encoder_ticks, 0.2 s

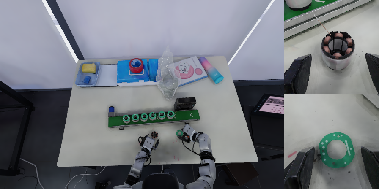R joints -30 -35 10 42 2 5 59, 327 -179 12, 40 60 -69, 83 -56 -1, 53. L joints 1 1 -23 -11 7 29 -9, 291 3 41, 78 -44 -44, -49 -87 0, 61. Camera 51 51 1084, 46 1 -89, 0 -100 -2
1710,1650,2166,2527,2068,2106,2723,53,2056,2064,1783,1924,2131,2375,1945,61

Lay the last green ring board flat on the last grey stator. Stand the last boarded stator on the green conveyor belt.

1709,1653,2170,2532,2064,2103,2719,54,2011,2060,1785,2025,2106,2318,1965,62
